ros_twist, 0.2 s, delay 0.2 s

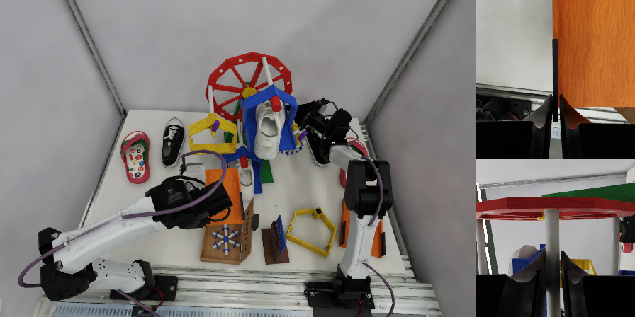R 554 -136 265, 60 79 13, -3 19 -98, 14. L 155 143 228, 53 8 -84, 12 -99 -2, 5. Camera -127 33 931, 57 0 -82, 3 -100 3

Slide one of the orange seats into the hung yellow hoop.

right_twist: {linear: {x: 0.000, y: 0.000, z: 0.000}, angular: {x: 0.00, y: 0.00, z: 0.00}}
right_gripper: {position: 0.000}
left_twist: {linear: {x: 0.027, y: 0.004, z: 0.000}, angular: {x: -0.02, y: 0.00, z: -0.01}}
left_gripper: {position: 0.000}
